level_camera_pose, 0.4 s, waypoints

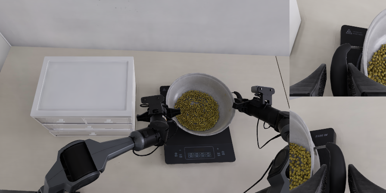R 388 818 381, -30 69 66, 94 33 8, 27. L 58 815 353, 7 71 70, 98 -19 9, 27. Camera 935, 0 90 44, 100 0 0
R597704345470569566594533508027 L514704338507571570598481509027

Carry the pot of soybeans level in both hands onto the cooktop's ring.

R601694344473562574594533508035 L513694336504564577598482510034
